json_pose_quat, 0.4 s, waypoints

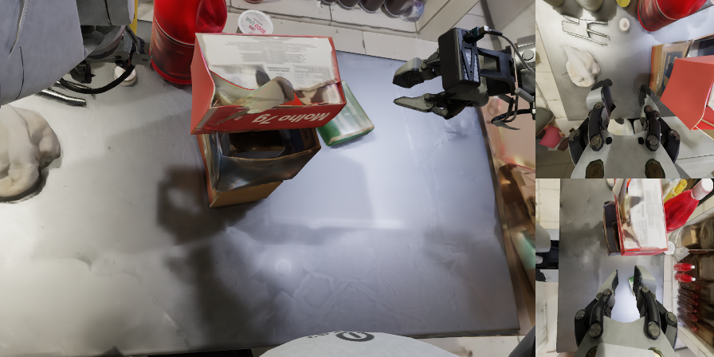R 453 -162 366, 13 68 -72, 98 0 18, 26. L 508 235 283, 29 -10 -95, 6 -99 12, 42. Camera 139 210 857, 32 -30 -90, -7 -95 29
{"right": {"position": [0.453, -0.162, 0.366], "rotation": [0.201, -0.633, -0.677, -0.317], "gripper": 0.026}, "left": {"position": [0.508, 0.235, 0.283], "rotation": [0.055, 0.987, 0.041, 0.147], "gripper": 0.042}}

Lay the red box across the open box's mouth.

{"done": true}
